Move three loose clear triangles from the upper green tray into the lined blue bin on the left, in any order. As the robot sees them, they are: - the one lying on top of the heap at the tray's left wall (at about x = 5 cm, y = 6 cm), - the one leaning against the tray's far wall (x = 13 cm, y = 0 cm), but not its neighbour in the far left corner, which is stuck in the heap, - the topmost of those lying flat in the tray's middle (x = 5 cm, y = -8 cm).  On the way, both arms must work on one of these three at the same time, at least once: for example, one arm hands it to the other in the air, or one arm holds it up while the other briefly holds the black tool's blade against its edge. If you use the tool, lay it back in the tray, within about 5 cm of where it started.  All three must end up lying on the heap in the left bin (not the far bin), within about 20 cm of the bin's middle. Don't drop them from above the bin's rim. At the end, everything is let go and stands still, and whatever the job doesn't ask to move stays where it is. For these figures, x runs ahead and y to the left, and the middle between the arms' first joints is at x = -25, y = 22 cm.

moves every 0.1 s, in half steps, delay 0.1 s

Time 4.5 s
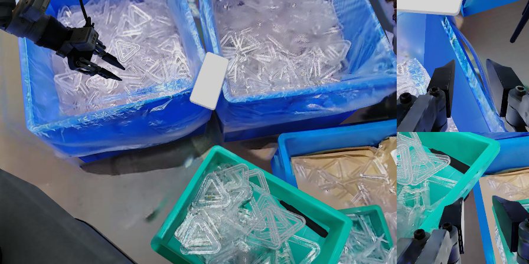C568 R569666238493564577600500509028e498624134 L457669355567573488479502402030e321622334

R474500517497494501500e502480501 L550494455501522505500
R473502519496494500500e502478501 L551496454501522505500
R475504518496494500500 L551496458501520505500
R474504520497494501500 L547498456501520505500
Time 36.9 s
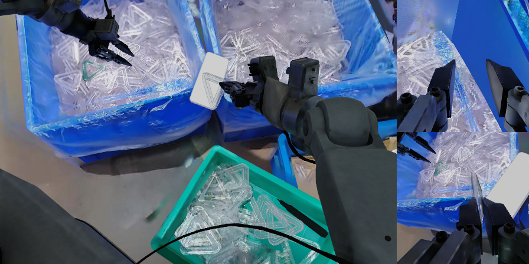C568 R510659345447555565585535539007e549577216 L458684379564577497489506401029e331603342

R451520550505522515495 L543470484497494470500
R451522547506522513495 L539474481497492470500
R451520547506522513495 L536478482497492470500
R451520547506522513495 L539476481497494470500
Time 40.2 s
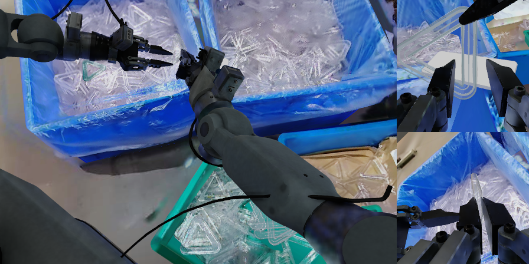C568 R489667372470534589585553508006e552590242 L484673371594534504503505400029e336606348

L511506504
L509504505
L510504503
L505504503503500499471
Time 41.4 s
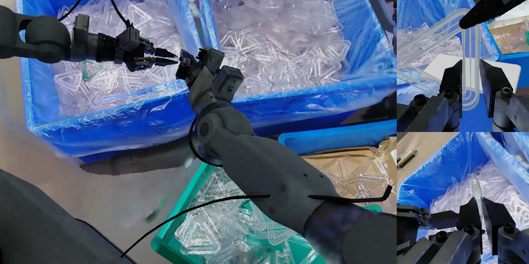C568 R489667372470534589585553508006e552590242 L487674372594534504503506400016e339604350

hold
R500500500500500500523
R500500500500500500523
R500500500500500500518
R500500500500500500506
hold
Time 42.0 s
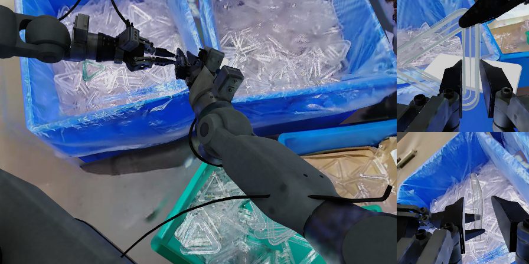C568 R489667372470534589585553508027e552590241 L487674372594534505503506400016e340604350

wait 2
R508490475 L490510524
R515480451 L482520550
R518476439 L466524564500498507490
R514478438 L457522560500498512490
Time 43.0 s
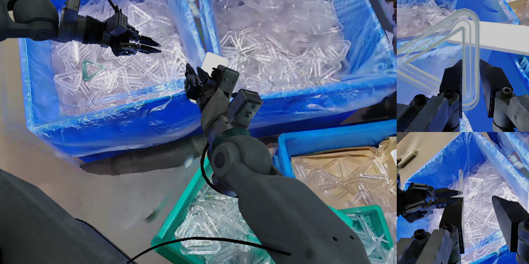C568 R497659352471535589585552508028e554588217 L472681387588548503501504400016e334606347

R505486464 L444504546501498517490
R498496487e502510480 L443504545500498516490
R498502496e503510495 L444504543500500516490e484512488
L443506545500498516490e487512490
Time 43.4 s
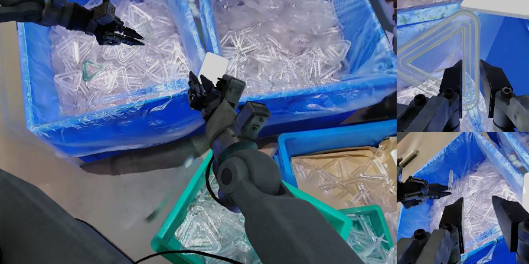C568 R498656348470534589585552508028e554588209 L461683394581558502500504400016e331606344

L444502546500498516490
L443504545500498519490
L443506545500498519490
L444506543500500516490
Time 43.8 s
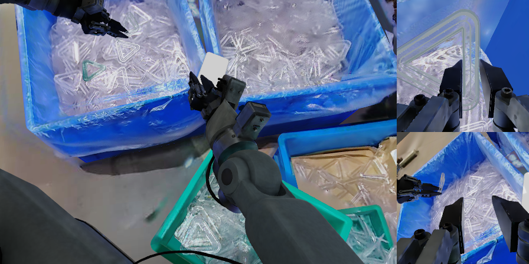C568 R498657348470534589585553508028e554589208 L449686402573569502500503400016e330606343

L443508545501498517490
L440510546500498519490
L445514542499500518490
L444518543500498519490e516488512
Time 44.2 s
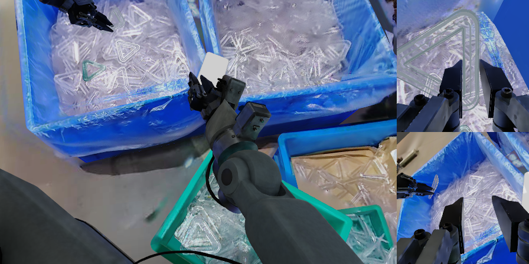C568 R498657348470534589585553508028e554589208 L438688410563578501499503400016e332602344

L444528539500498519490e518492513
L450530537499498518490
L450536537499500521490
L451542536499500521490
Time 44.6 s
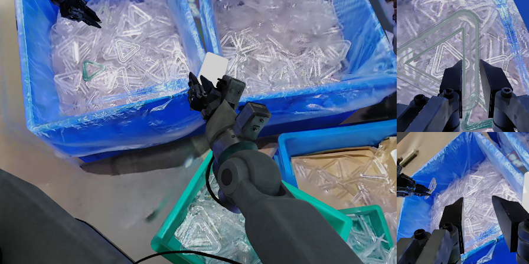C568 R497657348470534589585553508028e554589208 L427694417551586501499502400016e337599347

L455548532499500518490
L456552530499500518490
L460558527499498518490
L466560526500498516490
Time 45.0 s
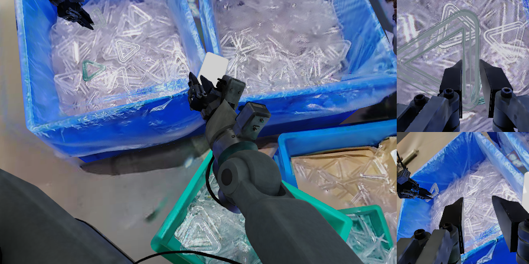C568 R497657348470534589585553508028e554589208 L418704423539592500498501400016e346597352

L469560524500500516490
L471560522500500516490
L472560523501500514490e537524524
L472562523501500514490
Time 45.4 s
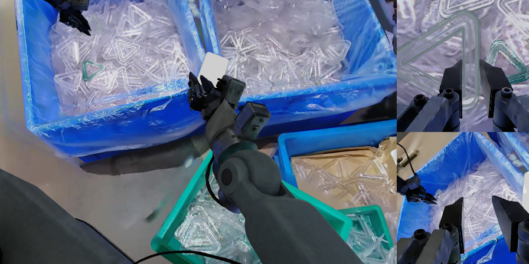C568 R497657348470534589585553508028e554589208 L411718428527596499498500400016e355600358

L479564520500500512490
L484564516499500509490
L488562509499498506490
L496554507
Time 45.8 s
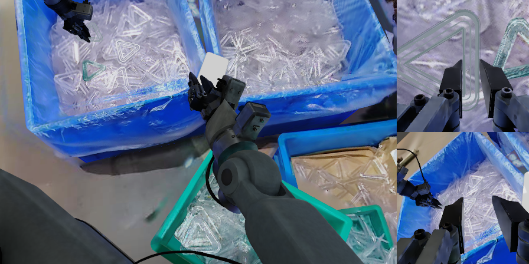C568 R497657348470534589585553508028e554589208 L407731431520598499499499400016e362606362

L500544504
L500524504
L501518503
L504518505
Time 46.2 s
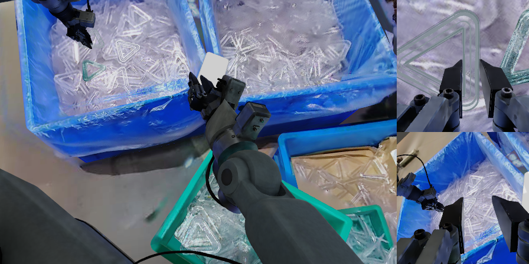C568 R497657348470534589585553508028e554589208 L407737431519598498499499400016e365610364

L502522501
L503518502
L503514502
L503508502
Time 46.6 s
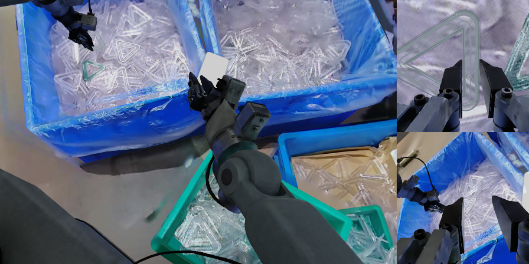C568 R497657348470534589585553508028e554589208 L407742431519598498499499400016e366612365

L502506504
L505508503
L505510503
L503510502
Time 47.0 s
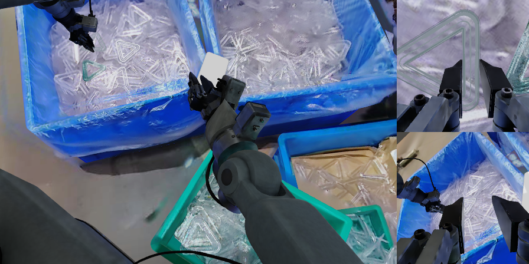C568 R497657348470534589585553508028e554589208 L407743431519598498499499400016e367613365

L503504502503500499515
L503500502503500499515
L503500499500500500512
hold
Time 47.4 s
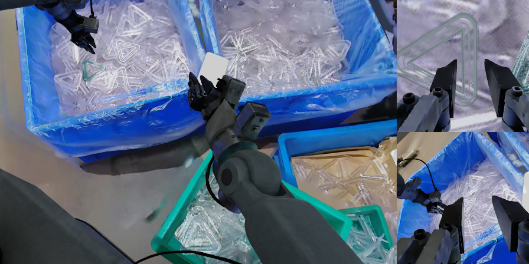C568 R497657348470534589585553508028e554589208 L407744431519598499499500400028e367614365

hold
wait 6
L500470500
L500442500
L507420497
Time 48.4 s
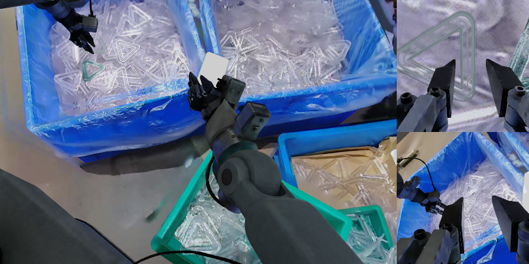C568 R497657348470534589585553508028e554589208 L407739432519598499499499400029e365610364

L510416487
L519408476
L524404468
L526402464
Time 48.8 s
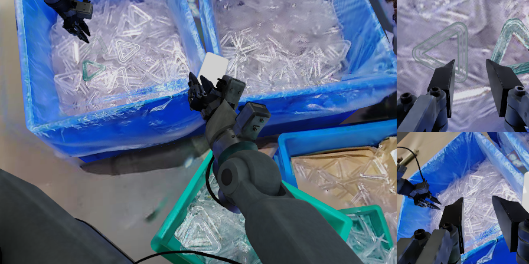C568 R497657348470534589585553508028e554589208 L409723429518598499500500400029e359601360

L526404464
L525406466e458466468
L523404465e461468467
L528402465
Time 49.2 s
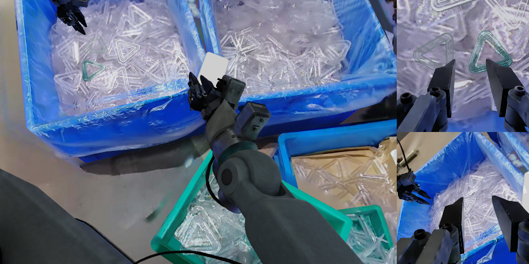C568 R497657348470534589585553508028e554589208 L412704422518598499500499400029e352592354

L527402467
L514444480
L506482494
L498502496
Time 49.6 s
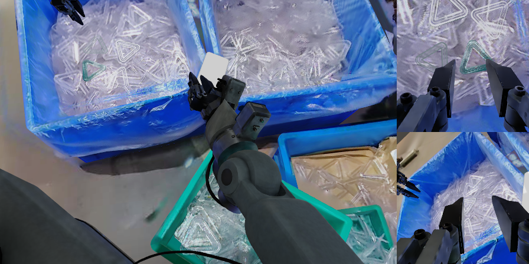C568 R497657348470534589585553508028e554589208 L416689417519598499499500400029e348586349

hold
hold
hold
hold
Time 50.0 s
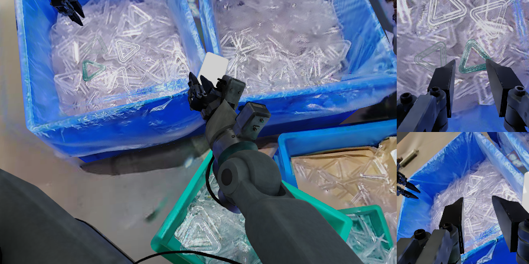C568 R497657348470534589585553508028e554589208 L416689417519598499499499400029e348586349

hold
hold
hold
hold
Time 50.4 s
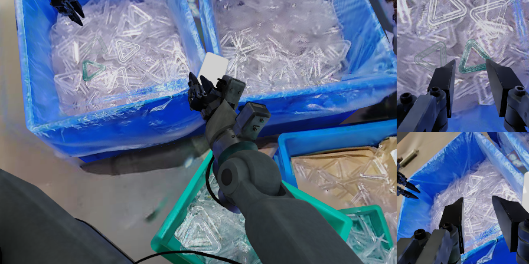C568 R497657348470534589585553508028e554589208 L416689417519598499499499400029e348586349

hold
hold
hold
hold
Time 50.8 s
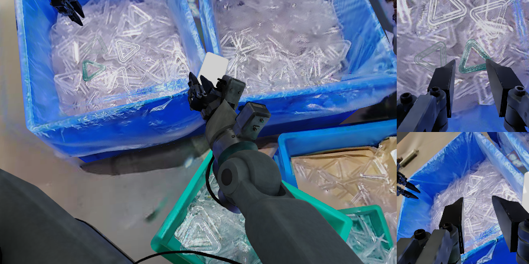C568 R497657348470534589585553508028e554589208 L416689417519598499499499400029e348586349

hold
hold
hold
hold
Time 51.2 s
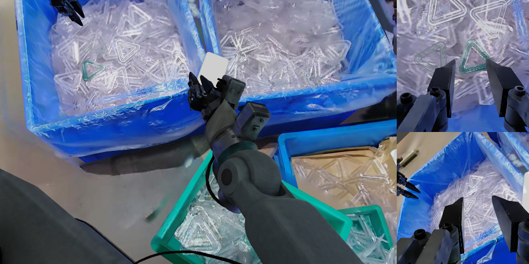C568 R497657348470534589585553508028e554589208 L416689417519598499499499400029e348586349

done
